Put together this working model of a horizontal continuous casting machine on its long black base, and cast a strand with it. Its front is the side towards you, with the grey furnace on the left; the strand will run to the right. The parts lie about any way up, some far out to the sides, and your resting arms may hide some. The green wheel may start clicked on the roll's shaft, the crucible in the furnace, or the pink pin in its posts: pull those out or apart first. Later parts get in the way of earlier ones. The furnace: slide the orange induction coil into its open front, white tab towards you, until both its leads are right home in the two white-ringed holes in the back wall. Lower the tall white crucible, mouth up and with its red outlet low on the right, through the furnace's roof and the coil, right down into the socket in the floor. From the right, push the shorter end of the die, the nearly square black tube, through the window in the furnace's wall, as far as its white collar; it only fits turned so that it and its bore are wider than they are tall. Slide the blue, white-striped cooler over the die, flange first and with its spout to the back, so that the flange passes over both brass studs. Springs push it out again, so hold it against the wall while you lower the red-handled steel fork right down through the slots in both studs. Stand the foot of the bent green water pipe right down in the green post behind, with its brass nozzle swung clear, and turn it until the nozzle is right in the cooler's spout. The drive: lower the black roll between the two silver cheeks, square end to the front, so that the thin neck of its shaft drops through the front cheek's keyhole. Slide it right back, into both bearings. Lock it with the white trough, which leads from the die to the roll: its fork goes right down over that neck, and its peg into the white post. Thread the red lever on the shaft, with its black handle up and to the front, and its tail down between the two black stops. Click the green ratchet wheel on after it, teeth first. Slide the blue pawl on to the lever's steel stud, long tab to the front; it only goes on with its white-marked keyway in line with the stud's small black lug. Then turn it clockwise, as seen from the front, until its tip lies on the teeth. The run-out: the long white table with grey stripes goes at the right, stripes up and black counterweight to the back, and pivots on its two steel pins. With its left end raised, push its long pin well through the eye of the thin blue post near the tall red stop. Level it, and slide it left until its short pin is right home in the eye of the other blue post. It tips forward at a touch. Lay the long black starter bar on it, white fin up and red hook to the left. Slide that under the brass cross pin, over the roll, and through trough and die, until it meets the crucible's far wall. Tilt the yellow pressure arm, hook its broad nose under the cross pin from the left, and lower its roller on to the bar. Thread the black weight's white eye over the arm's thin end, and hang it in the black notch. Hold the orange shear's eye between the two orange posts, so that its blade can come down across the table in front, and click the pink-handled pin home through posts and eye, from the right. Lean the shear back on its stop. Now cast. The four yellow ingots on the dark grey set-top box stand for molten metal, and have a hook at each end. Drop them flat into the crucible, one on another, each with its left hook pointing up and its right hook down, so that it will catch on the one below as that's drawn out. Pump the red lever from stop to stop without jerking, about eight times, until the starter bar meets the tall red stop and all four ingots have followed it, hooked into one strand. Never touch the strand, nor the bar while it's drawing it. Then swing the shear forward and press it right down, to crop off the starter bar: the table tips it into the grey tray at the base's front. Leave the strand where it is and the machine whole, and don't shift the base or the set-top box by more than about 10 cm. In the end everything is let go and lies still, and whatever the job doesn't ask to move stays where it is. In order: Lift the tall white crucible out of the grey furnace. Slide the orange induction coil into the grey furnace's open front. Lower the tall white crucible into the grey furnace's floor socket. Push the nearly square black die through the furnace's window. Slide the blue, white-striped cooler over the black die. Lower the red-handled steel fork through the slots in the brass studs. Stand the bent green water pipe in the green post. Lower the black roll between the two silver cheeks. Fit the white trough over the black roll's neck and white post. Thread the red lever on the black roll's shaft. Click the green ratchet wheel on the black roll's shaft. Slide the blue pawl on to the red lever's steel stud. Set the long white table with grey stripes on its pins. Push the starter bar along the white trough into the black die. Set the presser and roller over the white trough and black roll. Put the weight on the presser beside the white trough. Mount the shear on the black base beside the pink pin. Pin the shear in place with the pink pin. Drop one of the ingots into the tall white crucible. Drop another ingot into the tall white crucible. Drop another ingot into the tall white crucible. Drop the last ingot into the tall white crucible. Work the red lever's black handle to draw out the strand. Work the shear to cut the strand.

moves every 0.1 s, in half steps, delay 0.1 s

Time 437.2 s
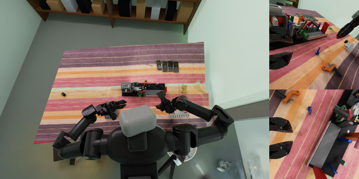C572 R548800307487596523589501546023e624706258 L475797310576557530474569433025e381728226

L478504481469486486500
L478504481468486484500
L480504480468486484500
L480504480469486486500
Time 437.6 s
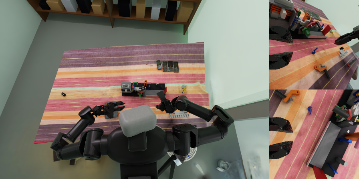C572 R548800307487596523589501546023e624706258 L471797306580554525489554417025e380726224

L481504479469484486500
L484504479469484486500e501498482
L486504478468486484500e503500480
L488500481469486483500
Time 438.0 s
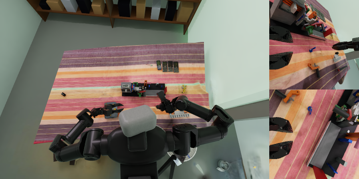C572 R548800307487596523589501546023e624706258 L469797302584550522504534406025e379724221

L493502480469486486500
L500502477468486484500
L512498476474488489500
L517500477481488495500
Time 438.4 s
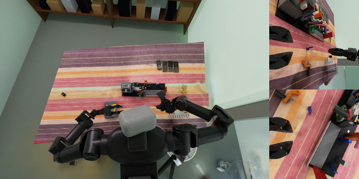C572 R548800307487596523589501546023e624706258 L468797298587545520517511402025e379724219

L522494476484490495500
L519496478486492495500
L521496491493494500500
L526498498495494506500
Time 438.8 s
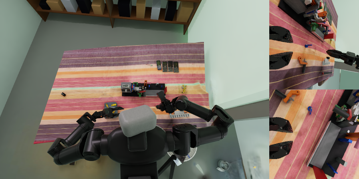C572 R548800307487596523589501546023e624706258 L471797294587545521524500403025e379722216

L533496500499494508500
L533496497499496508500
L533496497498496507500
L534494502498494507500e514518492
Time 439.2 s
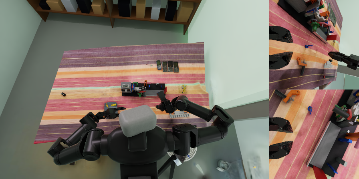C572 R548800307487596523589501546023e624706258 L476797294583551524528500404025e379722216

L537492502498494507500e517522492
L527490502
L525492506500498503500
L524500509498494507500
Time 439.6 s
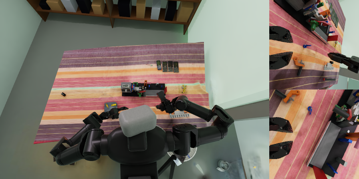C572 R548800307487596523589501546023e624706258 L482797295579555526532499405025e382725215

L534494509499494506500
L536492508499496506500
L534494509499496506500
L536492511499496506500
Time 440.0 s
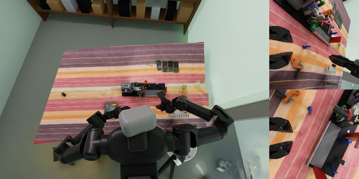C572 R548800307487596523589501546023e624706258 L487797296575560528536499407025e385730216

L534494509498494504500
L533492510498496504500
L529494508499496506500
L526492511501496504500
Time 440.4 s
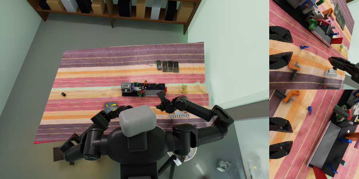C572 R548800307487596523589501546023e624706258 L492797298571564530539499408025e390736219

L525492506500498503500
L523494507500498503500
L520494507500498503500
L519494505500498503500
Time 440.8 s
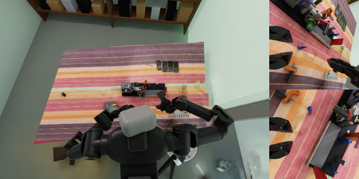C572 R548800307487596523589501546023e624706258 L496797299568567531541500409025e394740221

L518494507500496503500
L516496505
L514496505501498502500
L511498504
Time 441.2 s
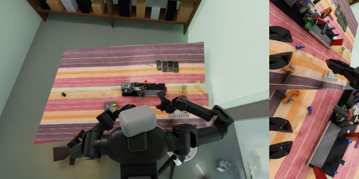C572 R548800307487596523589501546023e624706258 L499796300566568532543500410025e398743223

L514496505500500503500
L511496504
L512494506500498500500
L511496504e520512503
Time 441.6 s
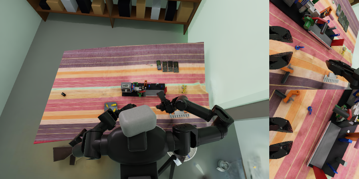C572 R548800307487596523589501546023e624706258 L500796300565569532544500410025e400745225

L514496505500498503500
L512498503
L515494503
L511496504501498502500
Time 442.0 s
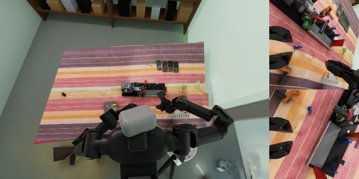C572 R548800307487596523589501546023e624706258 L502796301563570532545500411025e403747226

L508498504
L507496502
L502498503
hold
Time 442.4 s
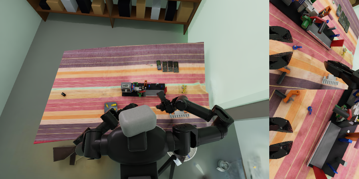C572 R548800307487596523589501546023e624706258 L504796301563571533546501411025e405748227

hold
L509508506
L516516508
L519522508
L518522511500502500500
L518522511
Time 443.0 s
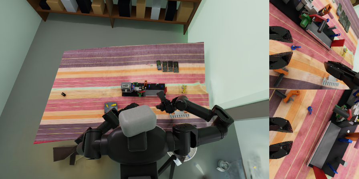C572 R548800307487596523589501546023e624706258 L506799303563571533546501411025e407750228

L513516508
L515516506
L517518509501502502500
L520520510
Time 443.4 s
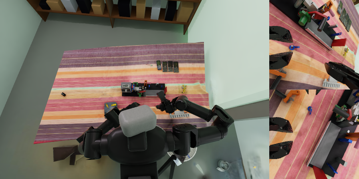C572 R548800307487596523589501546023e624706258 L509803304563571532545501411025e409751230

L518522511
L518522511
L513516508500502500500
L516516508
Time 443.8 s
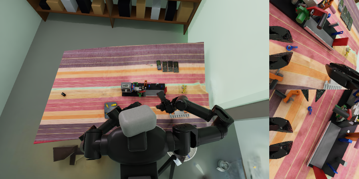C572 R548800307487596523589501546023e624706258 L513807306563571532544501410025e412752232

L517518509
L520520510
L513514508
L512512506
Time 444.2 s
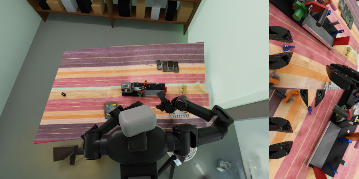C572 R548800307487596523589501546023e624706258 L516811308563571531544501410025e415753234

L513512508
L512512506
L509510506
L505504504502500499475
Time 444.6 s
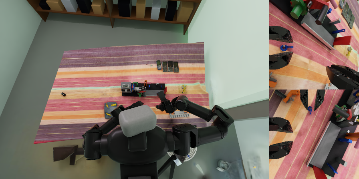C572 R548800307487596523589501546023e624706258 L518813309563571531544501410025e417754235

L504500502502500499475
L500500500500500500483
L497502500498500501494
L497502500500500500494
